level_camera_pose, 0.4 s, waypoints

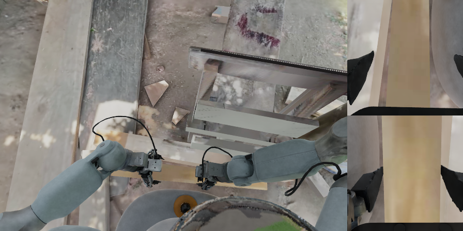R 110 1041 109, -40 91 4, 10 0 99, 68. L -49 978 124, 52 85 -5, -10 0 -100, 92. Camera 1233, 0 93 36, 100 0 0
R527760277460591504510500599068 L488745281552585495490500400092

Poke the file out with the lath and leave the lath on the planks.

R527760277459591504510500599027 L498760280553585495489500401092
